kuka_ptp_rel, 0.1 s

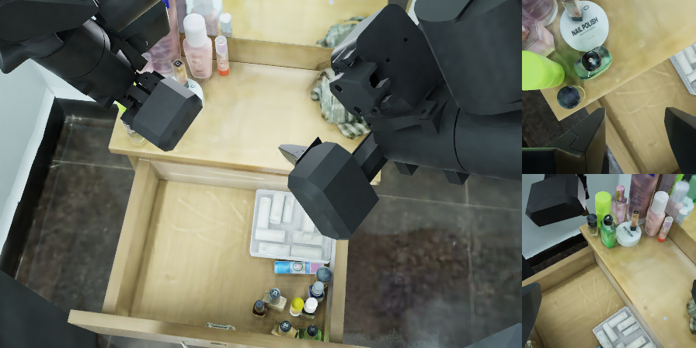R joints -1 70 74 -45 1 1, 173 -78 288, 39 65 -65, 86 -51 0, 86. L joints 16 93 81 -60 -6 -20, 244 119 160, 27 -17 -95, -49 -87 2, 33. Camera -75 -60 684, 43 6 -90, 14 -99 0

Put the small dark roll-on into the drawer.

L: PTP_REL {A1 2.92, A2 1.08, A3 -1.93, A4 0.95, A5 0.63, A6 0.26}
L: GRIP(32.9)
